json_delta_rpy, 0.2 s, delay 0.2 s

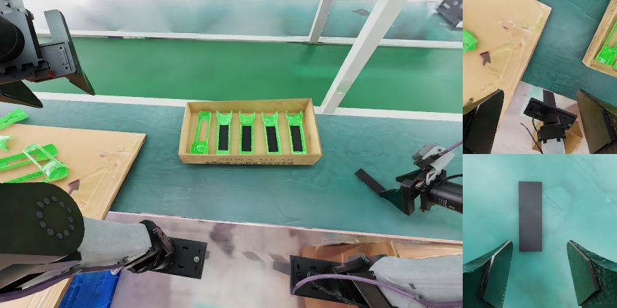R 245 -377 40, 58 48 -66, 69 -72 8, 64. L 233 367 312, 40 19 -89, 43 -90 0, 87. Camera 23 28 549, 46 8 -88, 13 -99 -2

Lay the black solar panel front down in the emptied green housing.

{"right": {"position": {"x": -0.7, "y": 1.2, "z": -4.2}, "rotation": {"roll": 0.7, "pitch": 0.7, "yaw": 0.1}}}
